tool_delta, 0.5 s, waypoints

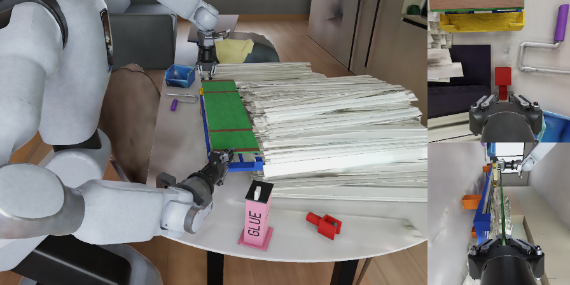R 56 506 877, 46 -2 89, 0 -100 -2, 6. L -26 583 1550, -1 100 -1, -100 -1 -9, 20. Camera 604, 0 48 88, 100 -1 0

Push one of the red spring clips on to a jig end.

R500475500504500498494 L541464467501500500486
